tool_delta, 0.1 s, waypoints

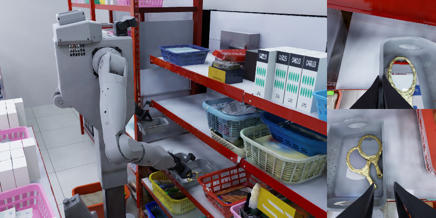R 147 950 1502, 57 70 42, 47 14 -87, 32. L -89 790 1941, 72 65 24, 45 -18 -88, 5. Camera 1050, 0 34 94, 100 0 0

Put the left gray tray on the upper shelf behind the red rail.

R500499500499499500501 L531509457499503502495
